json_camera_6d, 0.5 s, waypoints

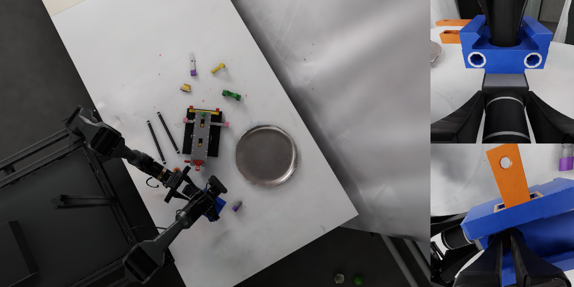R -42 221 1316, -1 16 99, 64 76 -12, 9. L -92 199 1371, 81 56 17, -54 83 -13, 48. Camera 1442, 0 -16 -99
{"right": {"position": [-0.042, 0.221, 1.316], "rotation": [0.766, -0.633, 0.110, 0.643, 0.756, -0.122], "gripper": 0.009}, "left": {"position": [-0.092, 0.199, 1.371], "rotation": [0.218, -0.016, -0.976, -0.541, 0.830, -0.134], "gripper": 0.048}}

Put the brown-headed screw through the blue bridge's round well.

{"right": {"position": [-0.042, 0.222, 1.319], "rotation": [0.904, 0.424, -0.056, -0.427, 0.891, -0.154], "gripper": 0.000}, "left": {"position": [-0.091, 0.198, 1.371], "rotation": [0.216, -0.015, -0.976, -0.543, 0.829, -0.133], "gripper": 0.034}}
